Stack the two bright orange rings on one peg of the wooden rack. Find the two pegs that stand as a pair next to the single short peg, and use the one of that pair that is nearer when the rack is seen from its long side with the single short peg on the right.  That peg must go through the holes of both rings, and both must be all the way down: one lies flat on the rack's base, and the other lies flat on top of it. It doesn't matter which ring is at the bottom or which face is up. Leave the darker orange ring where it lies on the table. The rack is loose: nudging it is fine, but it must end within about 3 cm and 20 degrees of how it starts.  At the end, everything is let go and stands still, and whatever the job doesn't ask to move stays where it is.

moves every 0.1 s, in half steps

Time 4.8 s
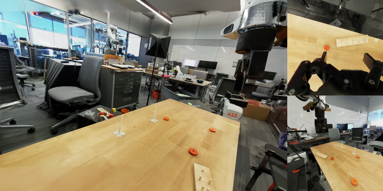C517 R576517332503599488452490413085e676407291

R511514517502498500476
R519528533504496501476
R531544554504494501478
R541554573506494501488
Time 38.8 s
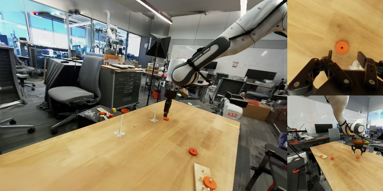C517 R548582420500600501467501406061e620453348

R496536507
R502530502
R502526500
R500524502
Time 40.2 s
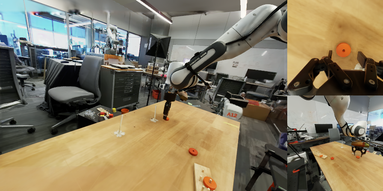C517 R548586421499600499467499406061e619457349

hold
hold
hold
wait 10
R504504499500500498489
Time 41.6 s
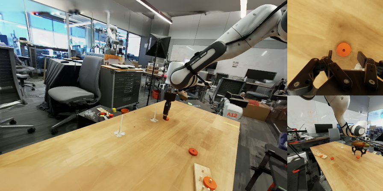C517 R548586421500600499467499406061e619457349

R506510501500500498489
R505512503500500498492
R507516506
R506520508
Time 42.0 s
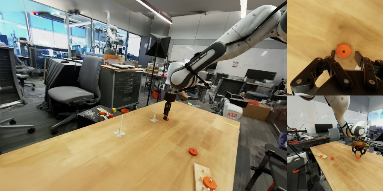C517 R549587421500600499467499406049e619457349

R506518508
R502516509
R500514508
R498514510
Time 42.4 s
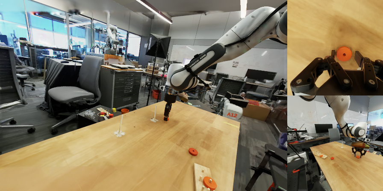C517 R550589421501600498466499406049e619458350

R496516509
R495516511
R495516511
R493516513
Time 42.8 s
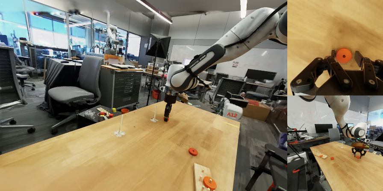C517 R551590420501600498466498406049e619458350

R493518513
R493522513
R493524513
R493528513
R500500500500500500500
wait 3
R500498500500500500460
R500498500500500500460
R500498500500500500460
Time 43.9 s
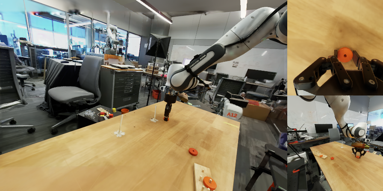C517 R551589420501600498466499406037e619458350

R500500498500500500463
R500498498500500500464
R500498498500500500464
R501484496
R501472494
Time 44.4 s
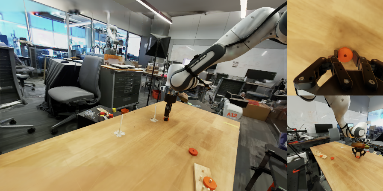C517 R551589420501600498466499406037e619458350

R502442490
R502414484
R508398448
R516392413
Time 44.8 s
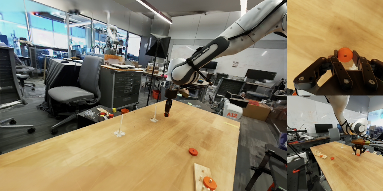C517 R550580419501600498467499406037e620452347

R522420388
R526448377
R530472378
R526486414503504503490
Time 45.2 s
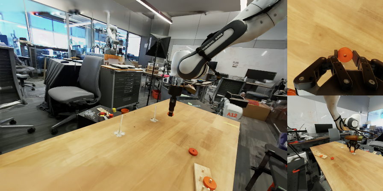C517 R551573403502600496469497405037e623440339

R525490419505506503490
R523490419505506503490
R519488408505506503490
R513484427505504503490
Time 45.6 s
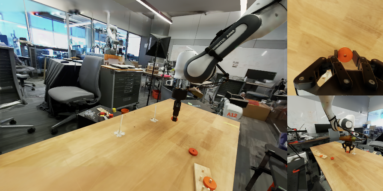C517 R554574391503600496468497405037e624435334

R513482425505504503490
R514482421505504503490
R516484411505506503490
R514484431505504503490
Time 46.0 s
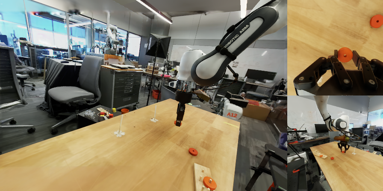C517 R556573379503600496468497405037e626430329

R513484427507504504490
R514484423507504506490
R516484413507504504490
R514484431505504503490
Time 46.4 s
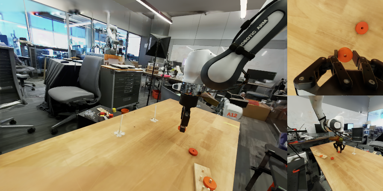C517 R557573368503600496468497405037e627427325

R512482429507504504490
R513482427507504504490
R515484417507504504490
R511484435507502504490
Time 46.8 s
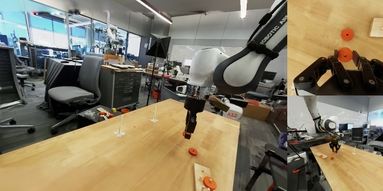C517 R559573356503600497467498405037e629424320

R512484431507502506490
R512484429507502506490
R513484417507502506490
R509484434505502505490
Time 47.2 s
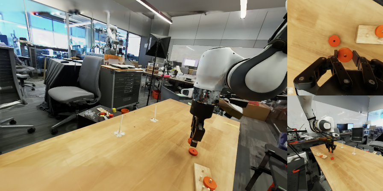C517 R561573345503600497468498405037e630421316

R510482430505504505490
R510482428507504506490
R511484418507504506490
R507484434507502506490
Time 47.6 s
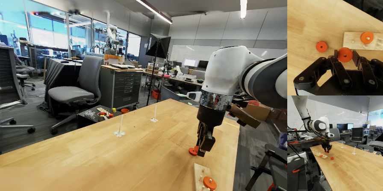C517 R562573333503600497467498405037e632420311

R508488430505502505490
R507492432505502505490
R508496430505502505490
R506496438505502505490
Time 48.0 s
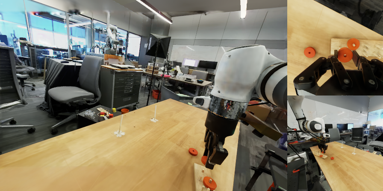C517 R564574323503600498468499405037e632419308

R503506451505504505490
R501512467505504507490
R499516479505504507490
R497518487505502505490
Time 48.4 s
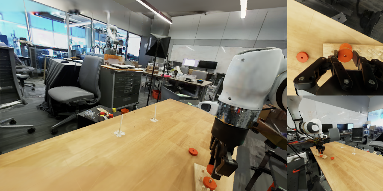C517 R566576317502600498467499405037e631419306

R494518490503502505490
R490518491503502505490
R489520495503502505490
R489516495503502505490
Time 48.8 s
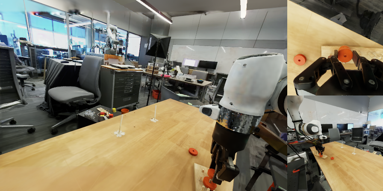C517 R566579316503600498468499405037e630420306

R493510496503502505490
R498506498505502505490
R496502499505502505490
R496500499505502505490
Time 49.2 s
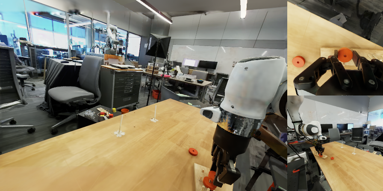C517 R567580315503600498468499405037e629420306

R494498501503502505490
R491498502503502507490
R491498502503502507490
R491498502503502505490
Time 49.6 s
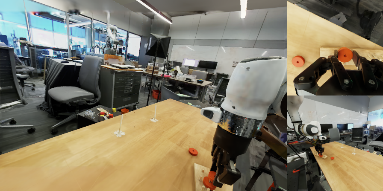C517 R567580315502600499468499405037e629420306

R495498503
R495498503
hold
hold
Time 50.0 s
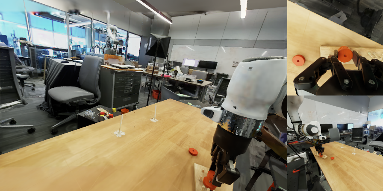C517 R566580315501600500467500406037e629420306

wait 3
R498504500
R494508501
R492510500
R492510500
R492510500
R491508502
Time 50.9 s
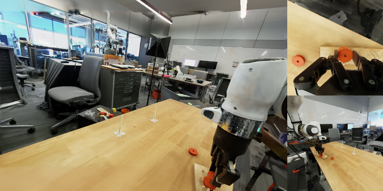C517 R566580315501600500467500406037e628421306

R491506502
R491506502
R489504502
R489504502
R491504502
R496504501
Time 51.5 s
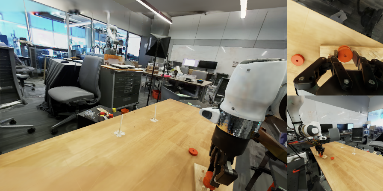C517 R565581316500600500467500406037e627421306

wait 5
R502500500
R502502500
R500506500
R500508500
R498512500
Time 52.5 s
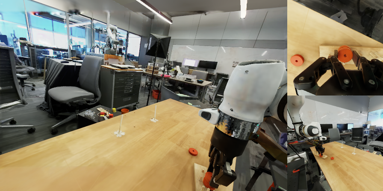C517 R565582316501600500467500406037e626422306

R496514499
R494518501
R494522501
R494518501
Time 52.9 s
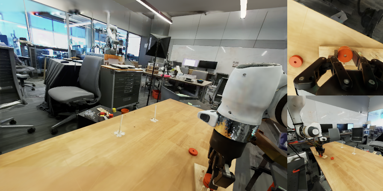C517 R565584316501600500467500406037e625423307

R494520501
R496520501
R496522501
R500500500
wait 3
R500500500500500500514
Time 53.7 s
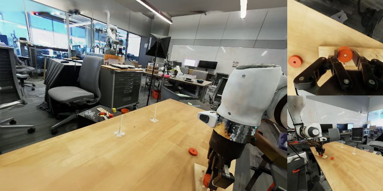C517 R565584316501600500467500405037e624423307

R500498500500500500511
R500498500500500500511
R500498500500500500505
R502490500
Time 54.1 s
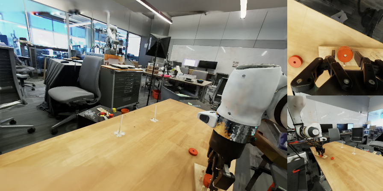C517 R565584316501600500467500406048e625423306

R502484500
R504468499
R506452499
R513424499
R519400496
